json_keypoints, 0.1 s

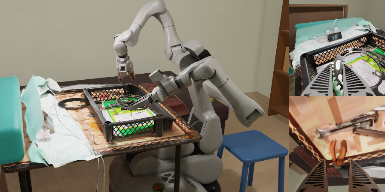R 264 -379 57, -27 -46 -85, 92 -37 -9, 72. L 429 232 133, 73 -42 -53, -51 -86 -2, 30. Camera 879 1625 720, -32 -88 -34, -94 34 0
{"right": {"points": [296.3, -324.6, 158.8, 222.0, -362.3, 61.1, 306.5, -396.6, 53.0]}, "left": {"points": [340.5, 283.0, 196.8, 415.8, 210.5, 132.6, 441.3, 253.9, 133.4]}}

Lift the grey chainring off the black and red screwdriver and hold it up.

{"right": {"points": [296.5, -324.4, 158.9, 221.2, -361.8, 61.4, 307.3, -396.9, 53.0]}, "left": {"points": [333.3, 307.7, 205.7, 421.0, 255.8, 141.7, 429.5, 273.9, 141.7]}}
